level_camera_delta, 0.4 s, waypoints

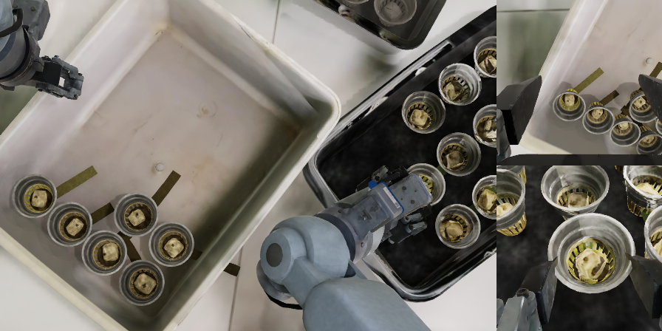R 241 1140 179, 60 71 37, 54 -1 -84, 54. L -254 973 276, 0 100 4, 99 0 -15, 77. Camera 1189, 0 98 18, 100 0 0

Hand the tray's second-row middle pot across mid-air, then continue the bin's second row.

R484386505501460500488 L500499501500500500499
